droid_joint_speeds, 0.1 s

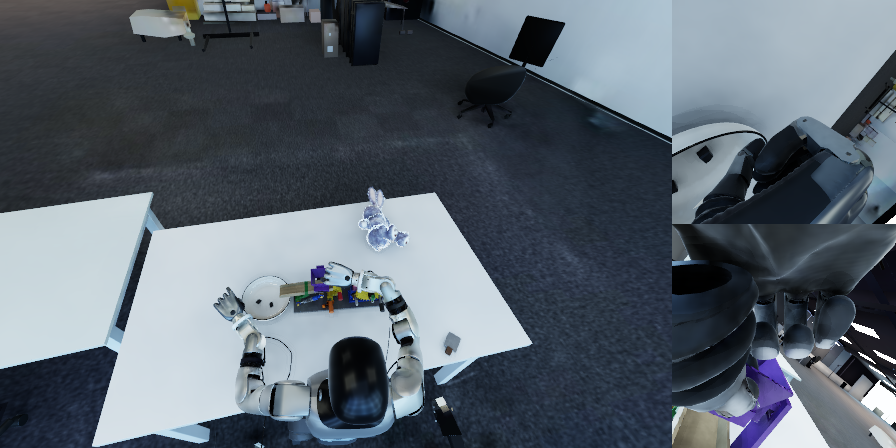R joints -62 -26 24 21 -75 -52 1, 374 41 165, 49 32 -81, 4 -94 -35, 3, tips 9 -88 130, 7 -103 128, 13 -77 86, 27 -80 86, 39 -82 70. L joints -9 41 -4 8 34 40 15, 357 384 79, 76 14 -63, 42 63 65, 33, tips 7 70 135, 3 116 134, 10 78 86, 25 81 82, 38 84 71. Camera -129 50 1011, 66 -4 -75, -4 -100 2

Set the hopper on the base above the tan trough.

[-0.01, -0.01, -0.01, 0.00, 0.01, -0.01, 0.00, 1.00, 0.000, 0.000, 0.000, 0.000, 0.000, 0.000, 0.000, 0.000, 0.000, 0.000, 0.000, 0.000, 0.000, 0.000, 0.000, 0.00, 0.00, 0.00, 0.00, 0.00, 0.00, 0.00, 0.56, 0.000, 0.000, 0.000, 0.000, 0.000, 0.000, 0.000, 0.000, 0.000, 0.000, 0.000, 0.000, 0.000, 0.000, 0.000]
